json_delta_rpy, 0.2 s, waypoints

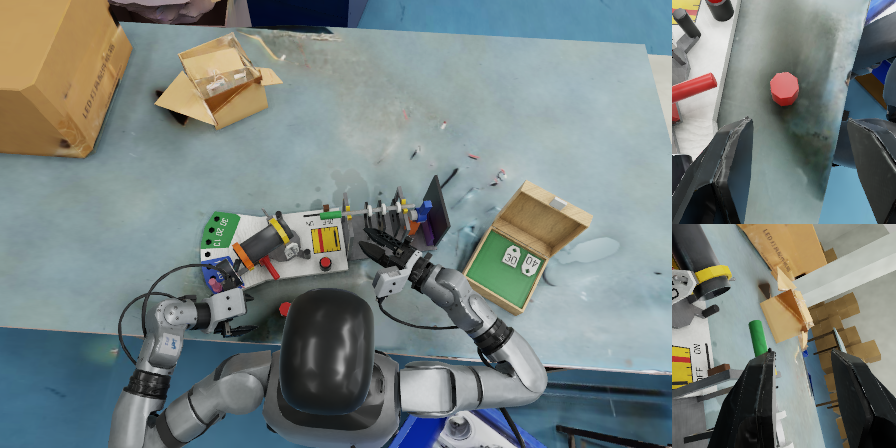R 260 -41 226, 52 85 -11, 44 -15 88, 30. L 124 175 115, 24 -68 -69, -95 -31 -2, 52. Camera -30 9 983, 38 1 -92, 8 -100 2

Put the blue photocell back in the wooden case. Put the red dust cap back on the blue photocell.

{"right": {"position": {"x": 0.7, "y": -31.4, "z": -7.9}, "rotation": {"roll": 12.9, "pitch": 8.5, "yaw": -10.1}, "grip": 0.31}, "left": {"position": {"x": 11.3, "y": -17.1, "z": -43.1}, "rotation": {"roll": 0.1, "pitch": 0.3, "yaw": 5.1}, "grip": 0.64}}
